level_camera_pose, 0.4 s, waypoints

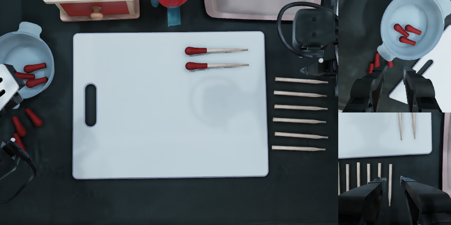R 240 620 127, -33 94 -7, 3 8 100, 15. L -250 624 56, 16 99 3, 80 -15 58, 24. Camera 714, 2 100 7, 100 -2 0
R560655282467594493503508600015 L438656264516599503580485558024

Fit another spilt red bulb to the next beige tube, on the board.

R561663281481598492506510599015
